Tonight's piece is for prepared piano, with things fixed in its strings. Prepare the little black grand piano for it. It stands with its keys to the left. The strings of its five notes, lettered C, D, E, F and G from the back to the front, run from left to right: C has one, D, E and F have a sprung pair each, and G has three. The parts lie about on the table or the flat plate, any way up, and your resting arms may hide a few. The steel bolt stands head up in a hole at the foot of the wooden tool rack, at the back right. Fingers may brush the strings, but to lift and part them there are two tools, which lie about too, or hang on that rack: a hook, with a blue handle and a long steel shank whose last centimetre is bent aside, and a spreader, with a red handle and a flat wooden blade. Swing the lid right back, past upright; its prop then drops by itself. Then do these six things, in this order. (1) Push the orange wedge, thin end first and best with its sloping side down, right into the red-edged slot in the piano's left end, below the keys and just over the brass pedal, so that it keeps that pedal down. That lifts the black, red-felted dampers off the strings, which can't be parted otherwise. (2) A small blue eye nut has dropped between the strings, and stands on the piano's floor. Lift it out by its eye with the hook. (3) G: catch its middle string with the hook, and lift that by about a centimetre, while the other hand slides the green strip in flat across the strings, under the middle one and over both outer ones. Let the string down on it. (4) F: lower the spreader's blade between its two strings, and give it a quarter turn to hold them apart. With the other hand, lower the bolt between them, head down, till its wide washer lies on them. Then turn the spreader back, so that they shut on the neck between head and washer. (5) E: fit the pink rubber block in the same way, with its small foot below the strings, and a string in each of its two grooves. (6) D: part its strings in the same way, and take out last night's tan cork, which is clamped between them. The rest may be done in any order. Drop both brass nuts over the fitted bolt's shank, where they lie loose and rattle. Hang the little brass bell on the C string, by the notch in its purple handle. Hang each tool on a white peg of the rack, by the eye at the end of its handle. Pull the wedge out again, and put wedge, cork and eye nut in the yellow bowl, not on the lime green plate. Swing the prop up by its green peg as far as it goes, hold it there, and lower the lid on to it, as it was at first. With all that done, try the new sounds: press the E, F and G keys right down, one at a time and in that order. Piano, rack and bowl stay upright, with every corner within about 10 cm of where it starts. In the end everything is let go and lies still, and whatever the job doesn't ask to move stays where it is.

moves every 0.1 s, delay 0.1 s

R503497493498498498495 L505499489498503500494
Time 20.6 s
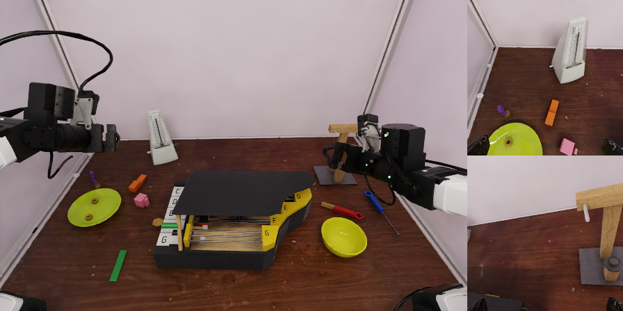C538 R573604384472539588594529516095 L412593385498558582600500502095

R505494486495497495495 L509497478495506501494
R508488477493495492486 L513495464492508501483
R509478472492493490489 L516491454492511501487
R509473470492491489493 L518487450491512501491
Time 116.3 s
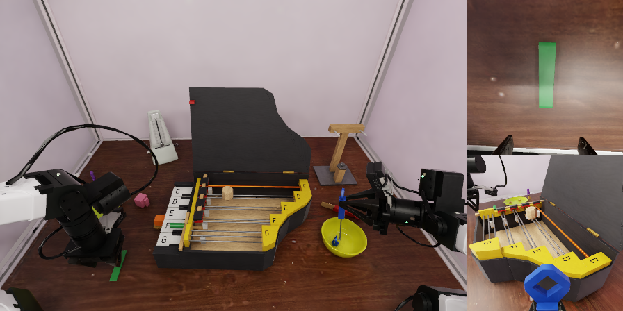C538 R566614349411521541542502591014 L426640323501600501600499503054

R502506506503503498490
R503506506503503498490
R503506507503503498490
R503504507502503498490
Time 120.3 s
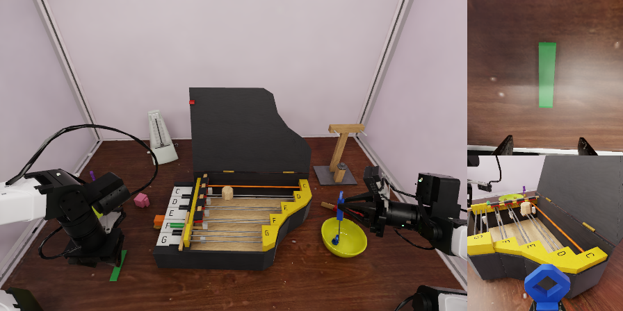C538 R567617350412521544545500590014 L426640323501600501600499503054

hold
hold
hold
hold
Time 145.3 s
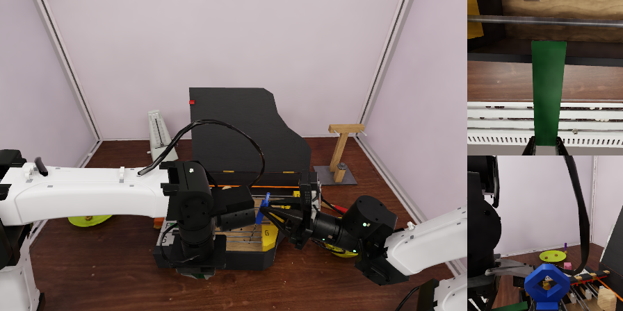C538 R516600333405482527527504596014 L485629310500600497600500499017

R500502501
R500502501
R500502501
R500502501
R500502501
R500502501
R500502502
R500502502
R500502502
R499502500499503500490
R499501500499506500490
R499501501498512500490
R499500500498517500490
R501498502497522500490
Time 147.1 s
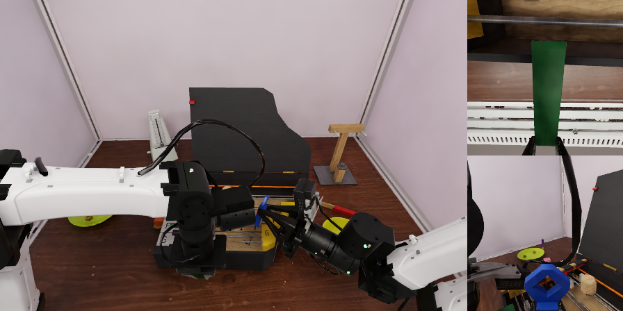C538 R516602333418486555555507583014 L485629310500600497600500499017

R503494507496526502490
R502493507496526502490
R501493507496527502490
R502492506496527503490
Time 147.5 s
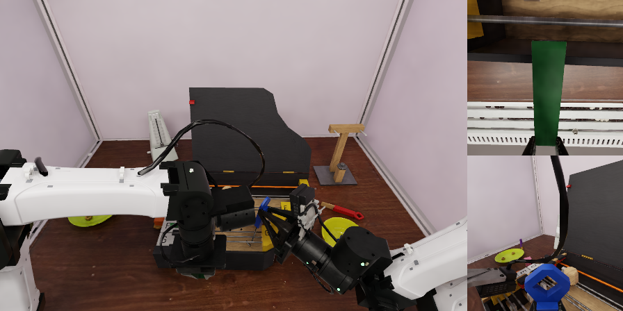C538 R516603334434489575574510567014 L485629310500600497600500499017

R503492506496527502490
R505493506497523502490
R506492505498520502490
R504493503499513501490
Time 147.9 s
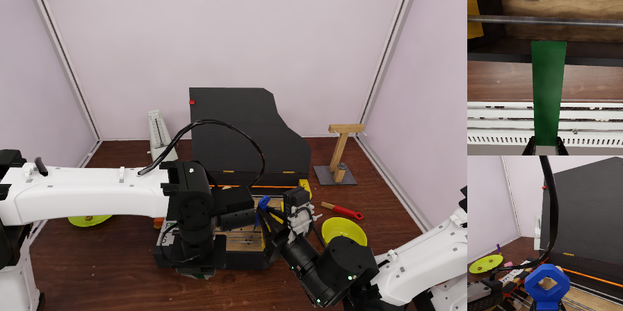C538 R516603335450491586585512551014 L485629310500600497600500499017

R501493501499508501490
R499492499500503502490
R498492499
R497492499
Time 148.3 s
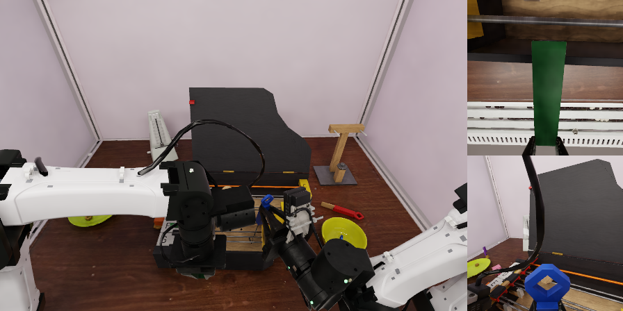C538 R517603335455492589588512546014 L485629310500600497600500499017

R497492499
R497492499
R497492499
R497492499
R497493499
R497494499
R498497499
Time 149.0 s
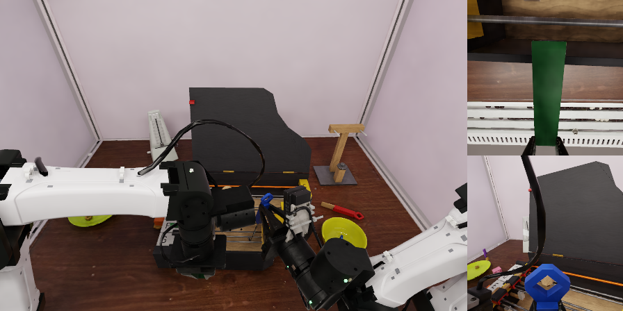C538 R517601335456491589588514545014 L485629310500600497600500499017

R498498499
R498498499
R498498499
R498498499
R498499499
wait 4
R499498501
R499496502500500501490
R499493502
R500489502
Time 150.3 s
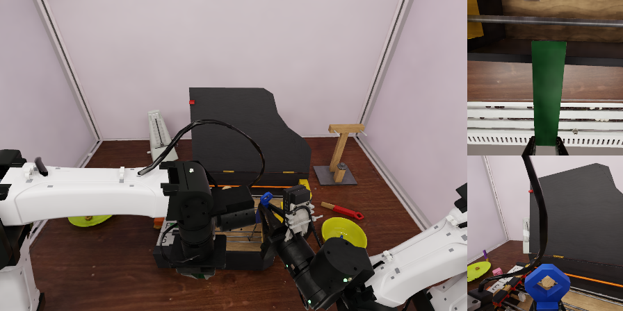C538 R516601335456491589588513545014 L485629310500600497600500499017

R501485502
R502482502
R503482502
R502486502
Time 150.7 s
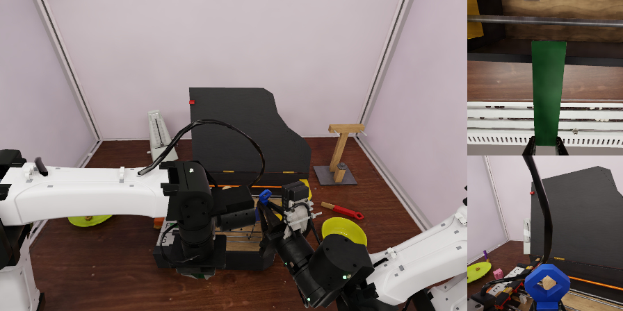C538 R516598335456491589588513545014 L485629310500600497600500499017

R502490502
R502491502
R503490502500500503490
R503489502500500504490
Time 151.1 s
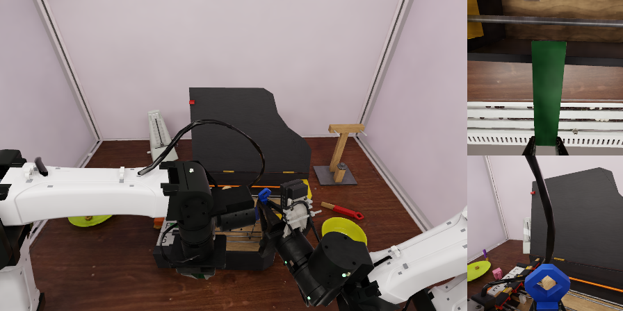C538 R516598335456492589589511545014 L485629310500600497600500499017

R504489502500500504490
R503488502500500505490
R504489502500500505490
R503489502500500505490
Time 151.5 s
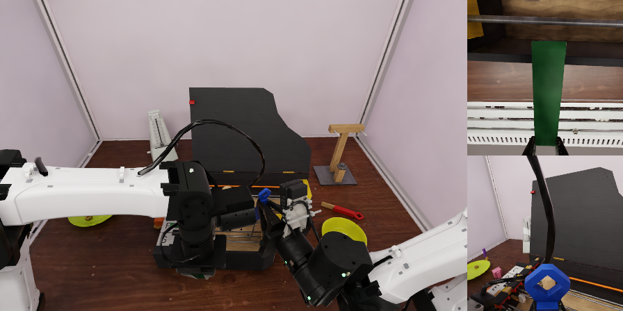C538 R516598335456492589589511545014 L485629310500600497600500499017

R503489502500500505490
R503489502500500505490
R503489502500500505490
R503489502500500505490
R503489501500500505490
R502492500500499504490
R501495500
R500497500
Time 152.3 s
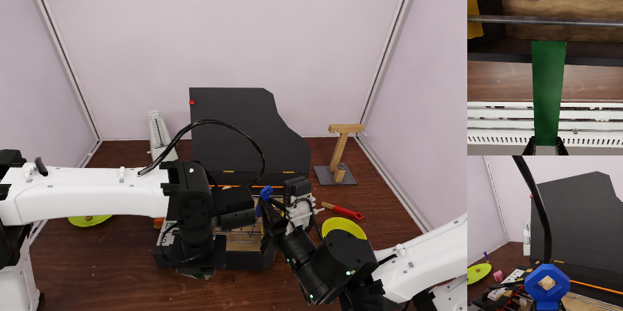C538 R516596335456491589589513545014 L485629310500600497600500499017

R500498500
R500498500
R500498500
R500498500
R500498500
R500498500
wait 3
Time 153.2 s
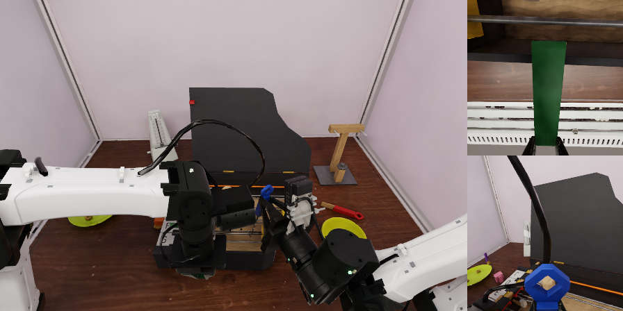C538 R517596335456491589588514545014 L485629310500600497600500499017

hold
L500500502
L500501504
L501500507
L501500510500501499490
L502500511
L501501511
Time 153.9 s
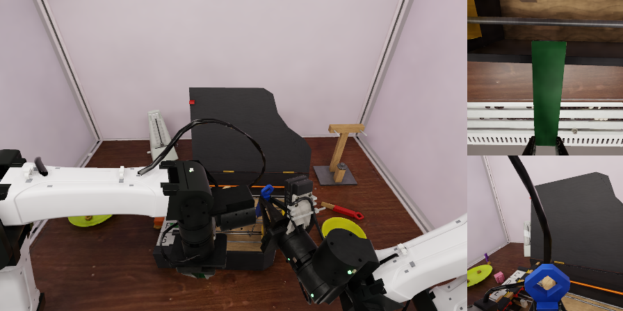C538 R517596335456491589588514545014 L485628311501600497600499497017

L501501512
L501502510
L500502508
L500502507
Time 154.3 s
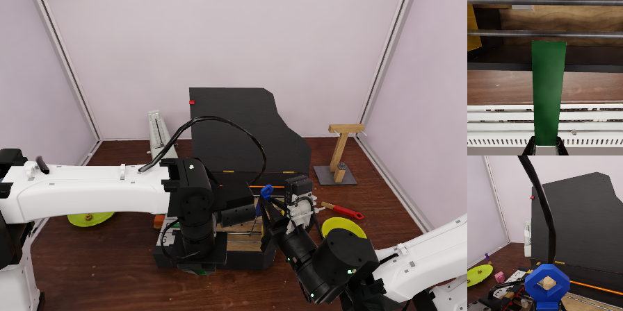C538 R516596335456491589588514545014 L486628312501600497600499497017

L500502507
L500502507
L500502507
L500502506
L500502506
L500501506
L500501504
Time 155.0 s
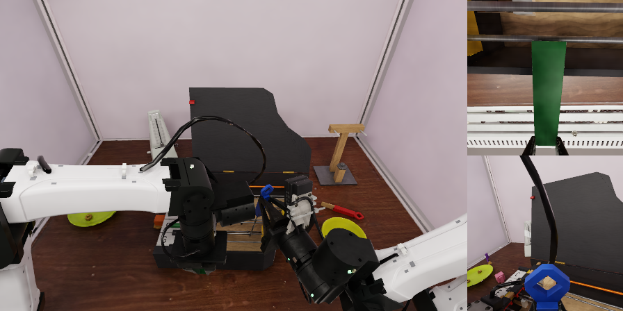C538 R516596335456491589588514545014 L485629313501600497600499497017

L500500504
L500501504
L500501504
L500501504
L500501504
L500501504
L500501504
L500501504
L500501504
L500500505
L500500506
L501500509
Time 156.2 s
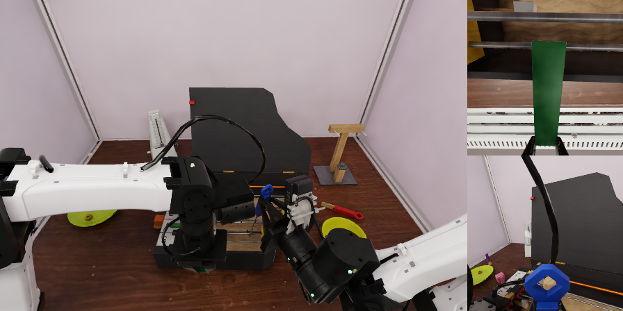C538 R516595335456491589588514545014 L485629314501600497600499498017

L501500512
L501500514
L500500513
L499500509
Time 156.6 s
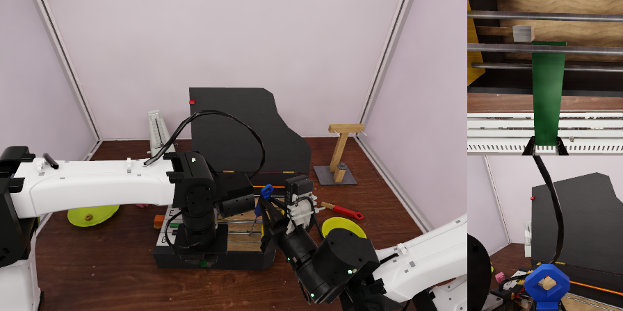C538 R516595335456491589588514545013 L486629318502600497600498499017

L499500507
L499500507
L499500508
L498500508
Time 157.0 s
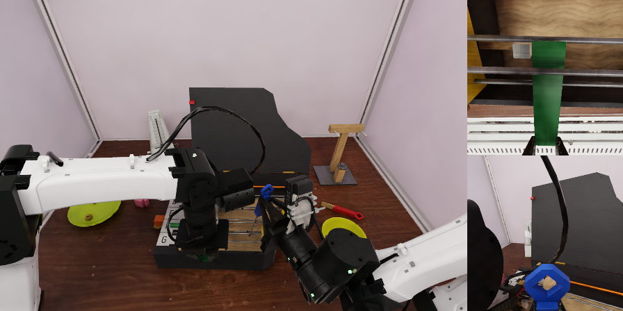C538 R516595335456491589588514545013 L486629320502600497600498498017

L498500507
L498500504
L498500502
hold
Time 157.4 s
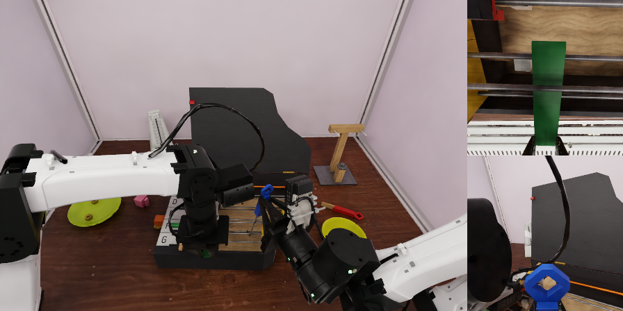C538 R517595335456491589588515545014 L486629322502600497600498498017

hold
hold
hold
hold
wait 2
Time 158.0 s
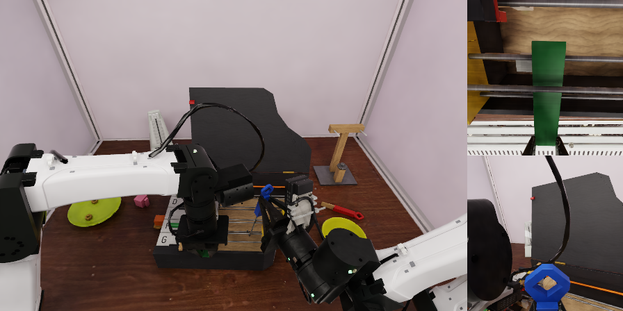C538 R517595335456491589588515545014 L486629322501600497600499498017

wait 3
R499503500 L500501502501500500490
R499505500 L499503503502500500490
R499508499 L499503503
R498511499 L499503502
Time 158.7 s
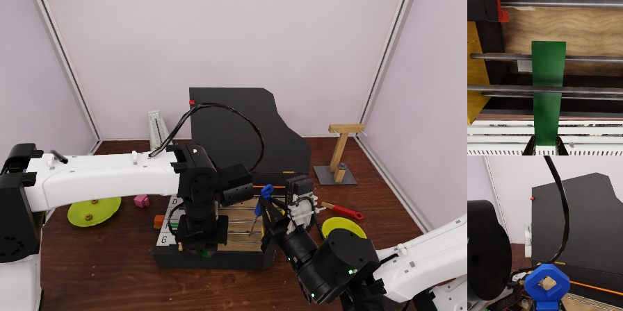C538 R517595335456490589588516545014 L486629322501600497600499498017

R498514499 L498503501
R497514500 L498503501
R497513500 L498503501
R497513500 L499502501
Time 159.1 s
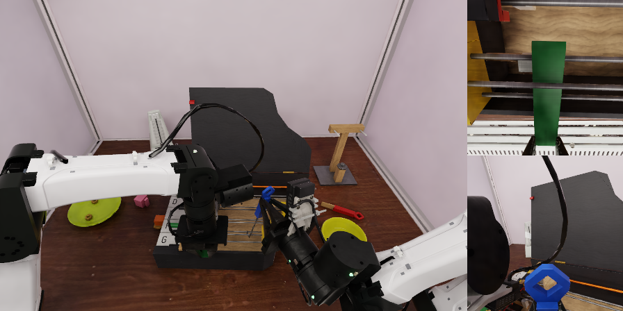C538 R517597335456490589588516545014 L485629322500600497600499498017

R497512500 L499501502
R498512500500500497490 L499501502
R498512500500500496490 L499502502
R498512500500501495490 L499501502
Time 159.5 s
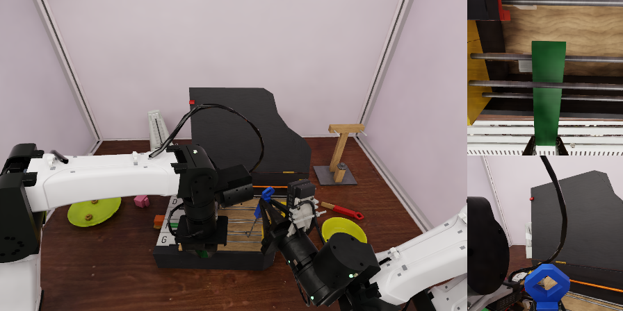C538 R517597335456489589587518546014 L485629322500600497600499498017

R497512500500501495490 L499501501
R497512501500501495490 L499501501
R497512500500501495490 L499501502
R497511500500501495490 L499501501
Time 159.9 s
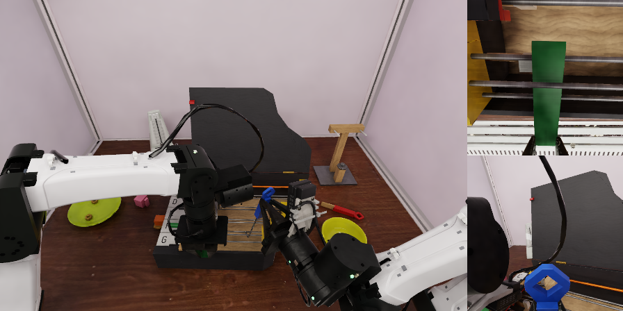C538 R517597335456489589587518546014 L485629322500600497600500498017

R497512500500501495490 L499501501
R497512500500501495490 L499501502
R497511500500501495490 L499501502
R497511500500501494490 L499501502
R497511500500501494490 L499501501
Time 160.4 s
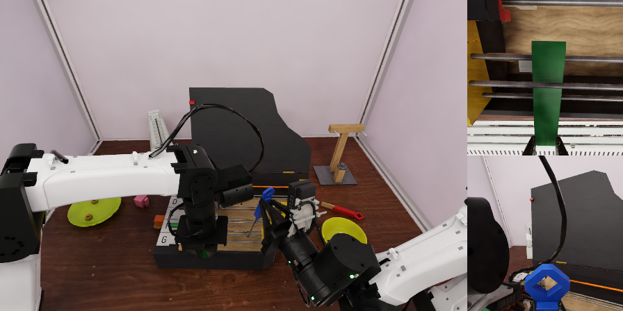C538 R517597335456488589587518546014 L485629322500600497600500498017

R497511500500501494490 L499501501
R497512500500501494490 L500501501
R497511500500501494490 L500501502
R497511500500501494490
R497511500500501494490
R497511500500501494490
R497512500500501494490
R497511500500501495490
R498510500500501495490
R499508500500501495490
R499507500500501495490
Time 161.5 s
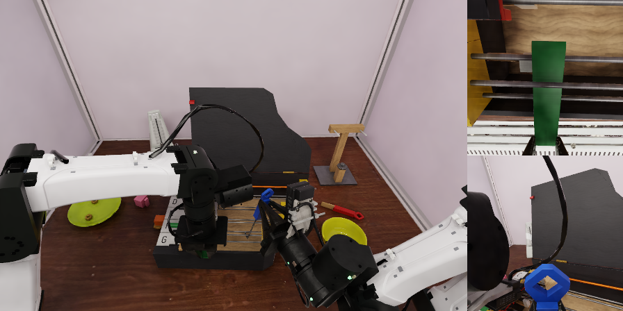C538 R517598335456489589587518546014 L485629322500600497600500498017

R499507500500501495490
R499507500500501495490
R499507500500501495490
R499507500500501495490
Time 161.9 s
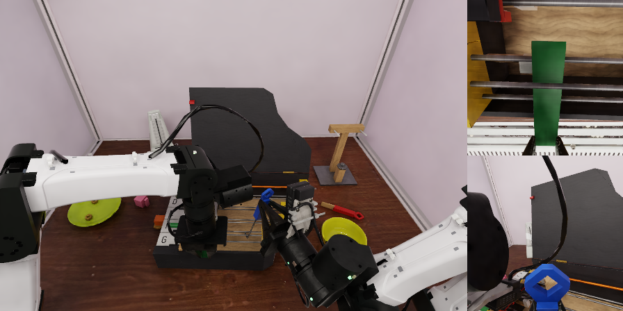C538 R517598335456489589587518546014 L485629322501600497600499498017

R499507500500501496490
R499507500500501496490
R499506500500501496490
R500505500500501497490
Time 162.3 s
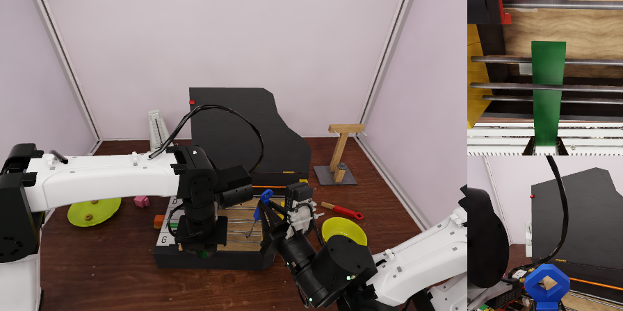C538 R516599335456489589587516546014 L485630323501600498600499498017

R500504500
R500504500
R500504500
R500504500
R500504500
R500504500
R500503500
hold
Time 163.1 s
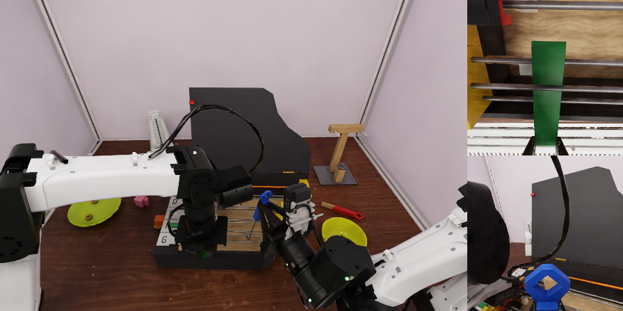C538 R516600335455490589588514546014 L485630323501600498600499498017

hold
hold
hold
R501500501500497501490 L500500499500500500516
R501500502500494501490 L500500500500500500516
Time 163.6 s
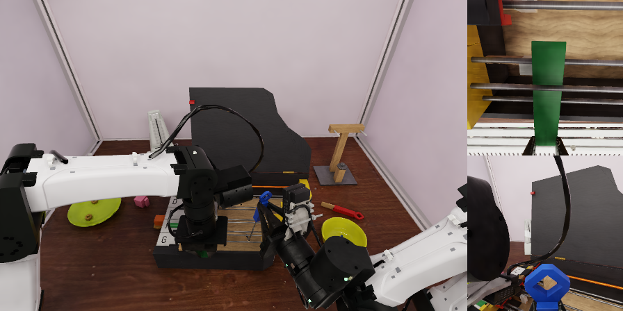C538 R516600335455490589588514546014 L485630323501600498600499498017

R501500501502488501490 L500495497500500500516
R501498501503482501490 L501491493
R501493500503480503490 L501486491
R499489499503481505490 L501481489
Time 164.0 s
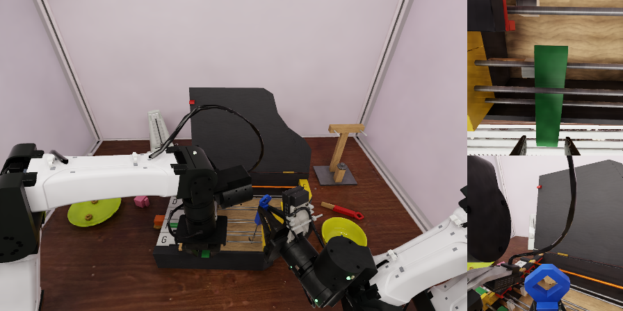C538 R517602335445491583583509556014 L485630323500600499600500498032

R498489498502484505490 L502478489
R498491498502487505490 L502477489
R499491498501489505490 L502478488
R500491498501487505490 L501479487
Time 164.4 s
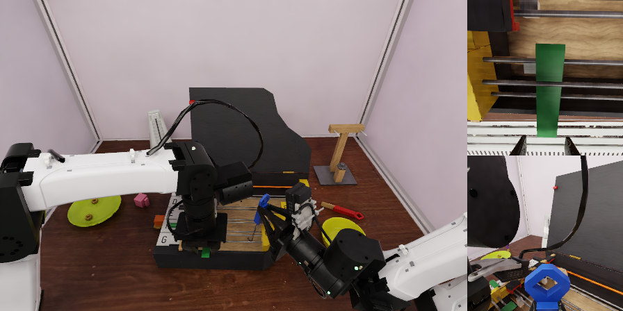C538 R516602335435490575575507566014 L485626323500600499600500498032

R501489498502484506490 L502478487
R502489498502483506490 L502479487
R501490497503480505490 L502482488
R501489496503477505490 L501485488
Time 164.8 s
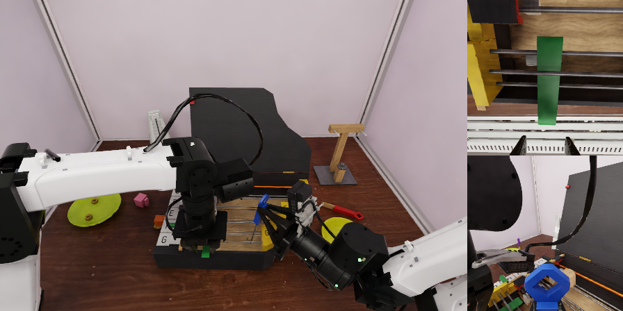C538 R516603335424489565564507576014 L485624322500600499600500498032

R501489495504475505490 L501487489
R501488494505474505490 L501487490
R500488493505474505490 L502487490
R501487492506474505490 L502487490
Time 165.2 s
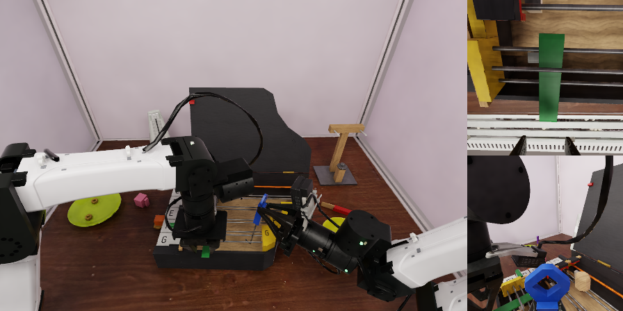C538 R516603335413488548548506587014 L485624322499600499600501498032

R501487492505477505490 L503487490
R501487492505480505490 L503488490
R501487492504486505490 L503487490
R501486493504491506490 L503487490
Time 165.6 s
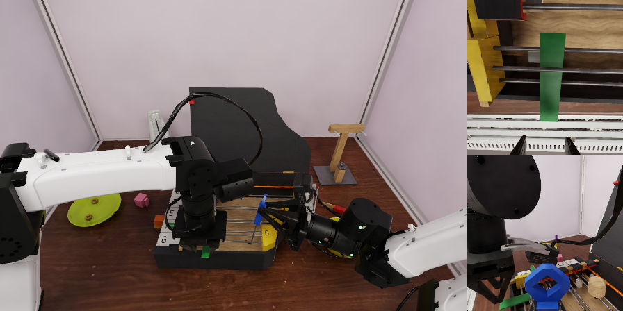C538 R516604335406488533533504594014 L485624322499600499600501498032

R501484494503494506490 L503487490
R502483496503496506490 L503487490
R502484498502497506490 L503487490
R503484499502498506490 L503489491
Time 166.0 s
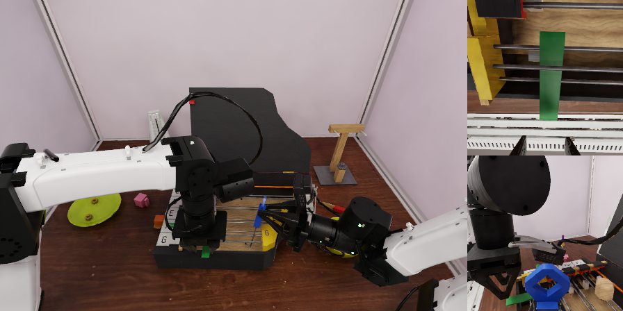C538 R515604334405488529529503596014 L485623321499600499600501498032

R503484500502499506490 L501492494
R503484501502499506490 L499494497
R503484501502499506490 L499496498
R503484501502499506490 L500496499
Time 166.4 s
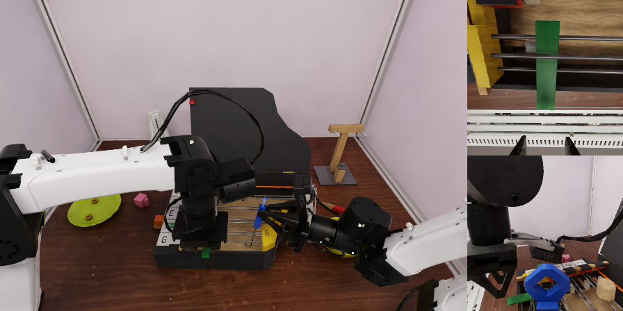C538 R515604333405488528528503596014 L485622320499600499600501498032

R503484501502499506490 L500496499
R503484501502499506490 L500496499
R503485501502500506490 L500496499
R502488500501500505490 L500496499
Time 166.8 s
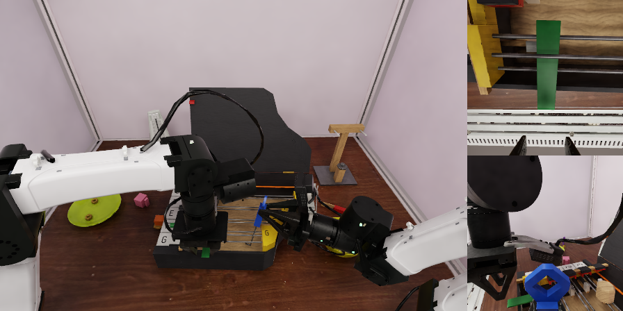C538 R516602334405485528528503596014 L485622320499600499600501498032

R501491500501500503490 L500496499
R500495500 L500496499
R500496500 L501497499
R500496500 L501499499
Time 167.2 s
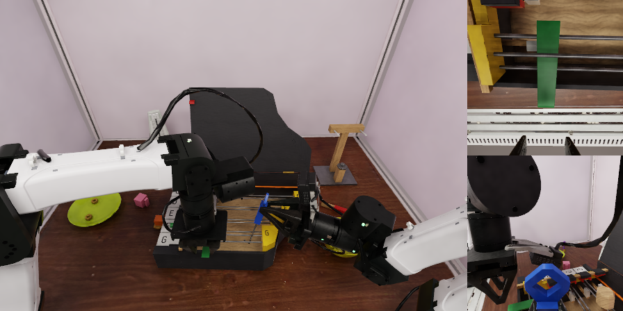C538 R516601334405483528528503596014 L485621320501600499600499498032

R500496500
R500496500
R500496500
R500496500
R500496500
R500496500
R500496500
R500496500
